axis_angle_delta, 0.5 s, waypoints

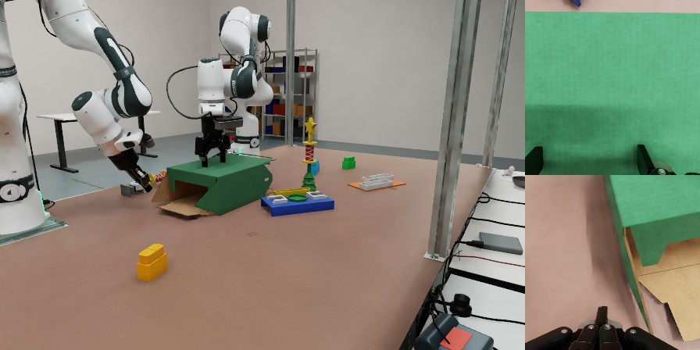R 114 -164 60, 2 54 -84, 98 -18 -10, 0. L 251 15 124, 0 1 -100, 0 -100 -1, 89. Camera 1120 -907 397, -57 79 -24, 81 58 0

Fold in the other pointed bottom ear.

right position: 1.4 0.9 -0.8; rotation: 0.73 0.51 0.45 1.1; gripper: 0.0
left position: -1.2 0.7 -2.3; rotation: 0.21 0.97 0.13 1.0
